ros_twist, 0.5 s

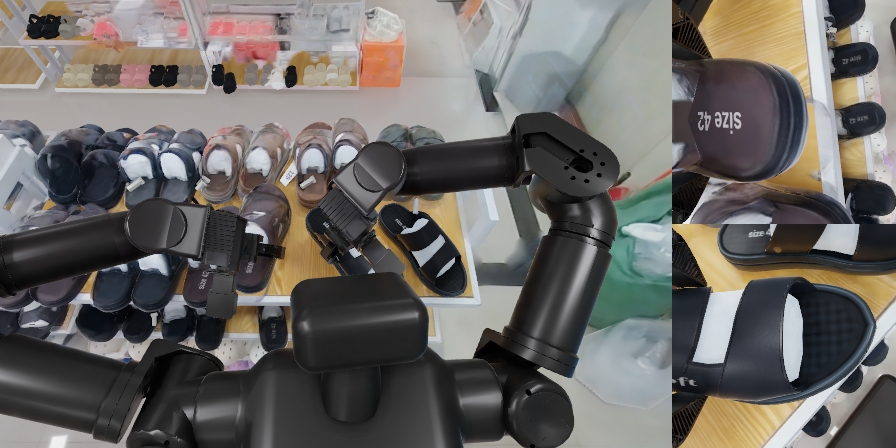R 351 -27 94, 30 -5 -95, -59 77 -23, 90. L 339 181 92, 39 -6 -92, 17 99 0, 89. Camera -40 19 845, 51 -2 -86, -4 -100 0

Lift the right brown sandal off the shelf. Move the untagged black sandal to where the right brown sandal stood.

right_twist: {linear: {x: -0.015, y: 0.051, z: 0.000}, angular: {x: 0.00, y: 0.01, z: 0.72}}
right_gripper: {position: 0.055}
left_twist: {linear: {x: 0.000, y: 0.006, z: 0.055}, angular: {x: -0.02, y: -0.08, z: 0.01}}
left_gripper: {position: 0.055}
